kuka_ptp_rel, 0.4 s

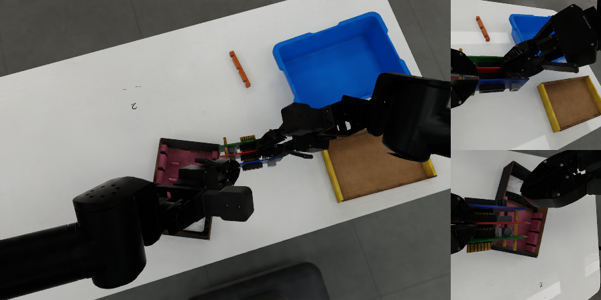R joints -54 -65 73 -119 -40 32 35, 382 -102 197, 8 66 -74, 99 -12 0, 3. L joints -90 48 -110 -137 41 43 -2, 353 -19 235, 29 -60 -75, -88 15 -46, 4. Camera 209 37 1024, 23 -7 -97, -29 -96 0

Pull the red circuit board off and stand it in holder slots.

R: GRIP(0.0)
L: PTP_REL {A1 1.22, A2 -12.59, A3 9.73, A4 20.42, A5 17.01, A6 6.69, A7 -19.95}
L: GRIP(13.0)
